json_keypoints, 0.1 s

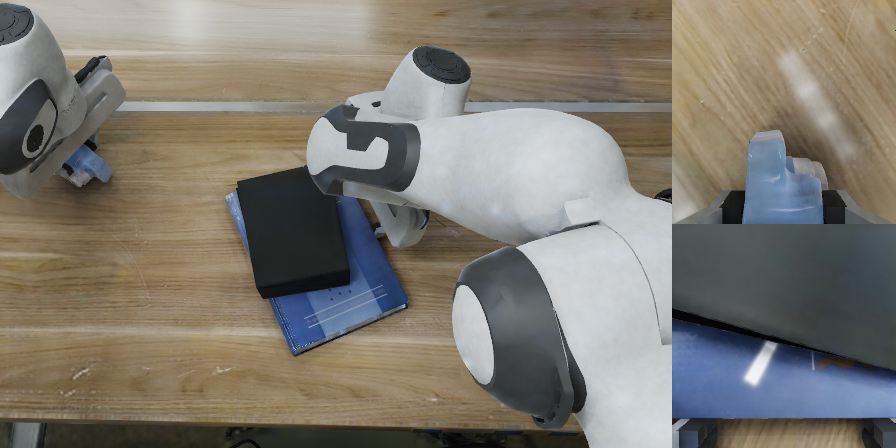R 599 -46 20, -12 27 -95, 91 41 0, 78. L 650 351 52, 0 -1 -100, -82 57 0, 37. Camera 80 -9 1040, 43 0 -90, 1 -100 0
{"right": {"points": [614.1, -78.3, 134.2, 554.8, -65.8, 19.7, 644.1, -25.6, 19.6]}, "left": {"points": [649.7, 351.8, 171.8, 626.1, 367.2, 51.7, 673.0, 334.6, 51.9]}}

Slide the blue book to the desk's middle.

{"right": {"points": [613.1, -77.1, 133.5, 553.8, -65.0, 18.9, 643.2, -24.8, 18.8]}, "left": {"points": [651.0, 351.6, 167.7, 613.8, 377.1, 47.8, 688.1, 326.2, 47.7]}}
